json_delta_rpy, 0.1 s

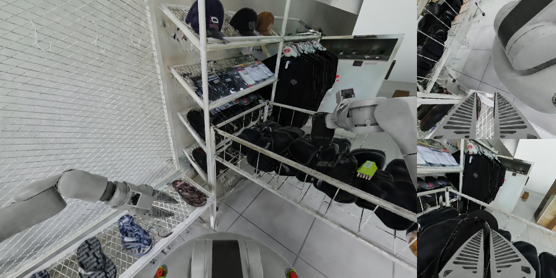R 561 -477 496, 84 -36 -42, -28 -93 24, 10. L 288 199 261, 34 -59 -74, -80 23 -55, 35. Base. Camera -127 24 814, 86 5 -51, 4 -100 -4

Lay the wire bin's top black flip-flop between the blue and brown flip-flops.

{"right": {"position": {"x": -7.2, "y": 22.9, "z": 3.6}, "rotation": {"roll": 0.5, "pitch": -0.5, "yaw": 3.6}, "grip": 0.00}, "left": {"position": {"x": 0.8, "y": -0.4, "z": 0.2}, "grip": 0.30}}
